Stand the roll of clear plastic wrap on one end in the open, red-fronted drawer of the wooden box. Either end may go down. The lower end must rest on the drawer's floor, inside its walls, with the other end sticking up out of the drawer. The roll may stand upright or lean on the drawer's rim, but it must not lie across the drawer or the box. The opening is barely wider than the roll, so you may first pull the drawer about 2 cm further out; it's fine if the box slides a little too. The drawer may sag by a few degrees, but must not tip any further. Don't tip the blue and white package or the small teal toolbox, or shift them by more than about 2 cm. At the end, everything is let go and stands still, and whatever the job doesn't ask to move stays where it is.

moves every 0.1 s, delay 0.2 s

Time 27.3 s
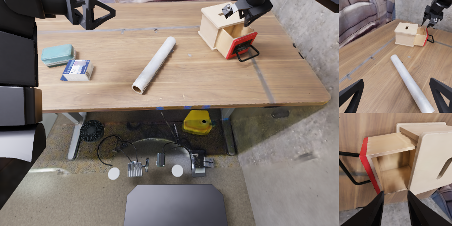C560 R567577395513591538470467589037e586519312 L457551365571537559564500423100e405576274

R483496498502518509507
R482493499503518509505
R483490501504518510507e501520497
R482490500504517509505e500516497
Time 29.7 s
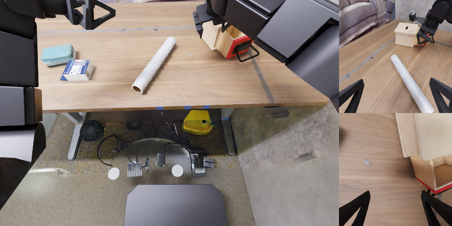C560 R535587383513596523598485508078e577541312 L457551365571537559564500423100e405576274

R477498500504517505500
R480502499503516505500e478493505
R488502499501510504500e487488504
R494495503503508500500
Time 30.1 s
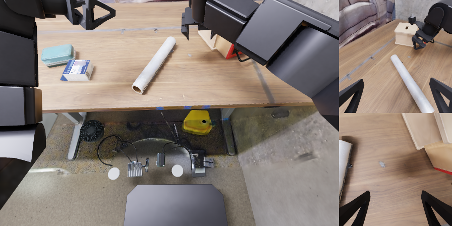C560 R524590380510597523598494483078e568542313 L457551365571537559564500423100e405576274

R493490505504511502500
R488492503503509503500
R488492504502507503500e489486504
R495493504502505502500e494484504
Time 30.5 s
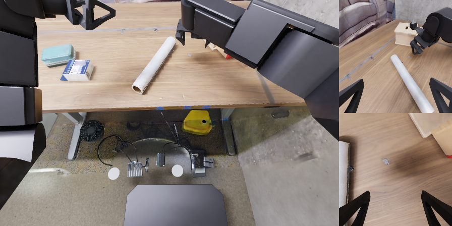C560 R521592379512597523596495472078e563542314 L457551365571537559564500423100e405576274

R501488507503504499500
R498483508504505501500
R494484507504506502500
R491486506503505503500
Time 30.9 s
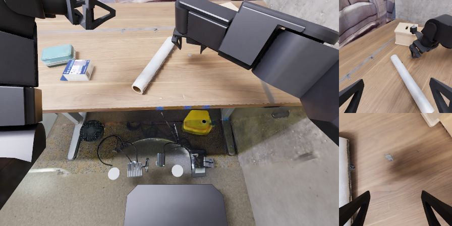C560 R520597377512597521594496465078e560542314 L457551365571537559564500423100e405576274

R493487506502504502500e493485504
R498487506502502501500e497484504
R504482510504501498500
R503478512504501499500
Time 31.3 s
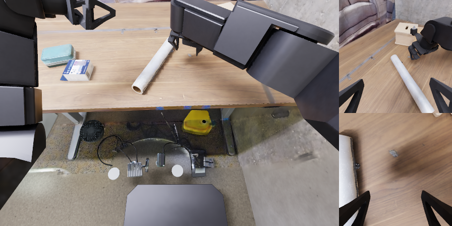C560 R517599376510598520592499460078e558542314 L457551365571537559564500423100e405576274

R502479510503500500500
R502480510503500500500
R501484508
R501492503
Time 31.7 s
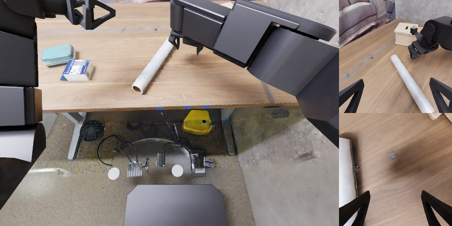C560 R517595378510597522592499460078e558540314 L457551365571537559564500423100e405576274

R501498501
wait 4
B501506500
B501511500
B501516500
B501519500
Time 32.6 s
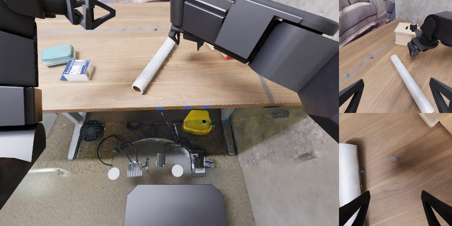C560 R517594379510597523592500460078e557538315 L457551365571537559564500423100e405576274

B501521500
B501521500
B501521500
B501521500
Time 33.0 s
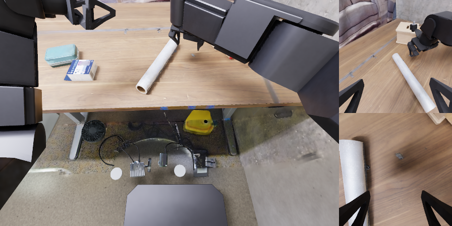C560 R517594379510597523592500460078e558538315 L457551365571537559564500423100e405576274

B501520500
B501520500
B501520500
B501520500
